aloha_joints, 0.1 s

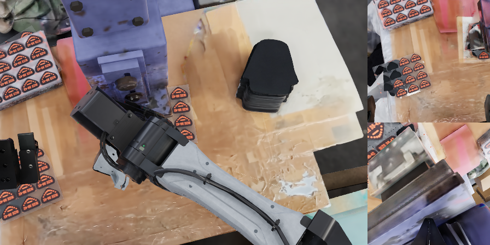R joints 49 112 100 -49 19 -110, 358 98 168, 55 13 -82, 33 87 36, 0. L joints 14 77 98 -84 7 11, 273 276 302, 47 0 -88, 1 -100 1, 98. Camera 106 18 950, 28 -2 -96, -8 -100 0
[0.242, 1.337, 1.706, -1.466, 0.118, 0.200, 1.00, 0.853, 1.947, 1.743, -0.858, 0.340, -1.920, 0.00]

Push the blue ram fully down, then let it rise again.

[0.242, 1.337, 1.706, -1.466, 0.118, 0.200, 1.00, 0.854, 1.985, 1.677, -0.829, 0.332, -1.920, 0.00]
